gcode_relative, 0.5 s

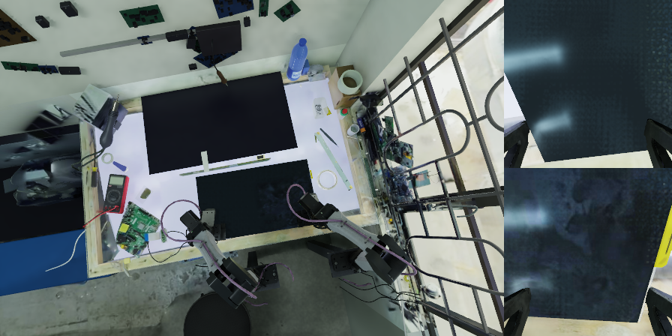R 204 -66 16, -2 6 -100, -1 -100 -6, 90. L 216 370 15, -1 -4 -100, -12 -99 4, 90. Camera 229 193 1252, 19 -4 -98, -17 -99 0

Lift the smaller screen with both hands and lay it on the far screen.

T1 G91 G1 X0.1 Y0.8 Z9.1 A-1.1 B-0.1 C0.1 S89.4
T2 G91 G1 X-0.2 Y0.2 Z-0.3 A0.1 B-0.1 C-0.1 S89.6
